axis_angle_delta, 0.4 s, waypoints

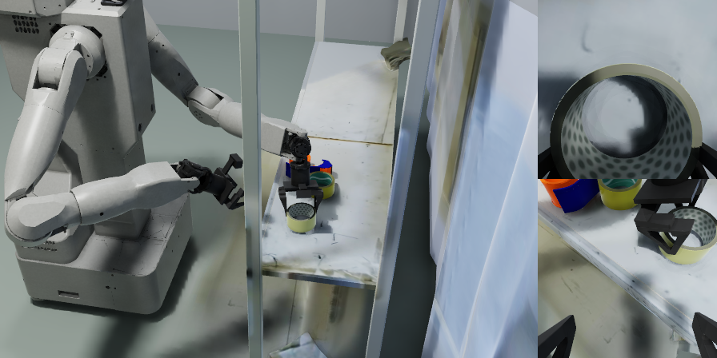R 479 -179 126, 59 52 -62, 65 -76 -1, 89. L 655 -132 42, 8 -33 -94, -97 -25 0, 87. Base. Camera 845 -1697 1372, -14 78 -61, 98 18 0

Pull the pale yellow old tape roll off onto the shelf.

right position: 0.4 -0.3 0.5; rotation: -0.32 -0.91 -0.27 0.6; gripper: 9.0
left position: 0.0 -0.1 -0.8; rotation: 0.69 -0.54 -0.49 0.5; gripper: 4.6
base: 0.0 0.0 0.0
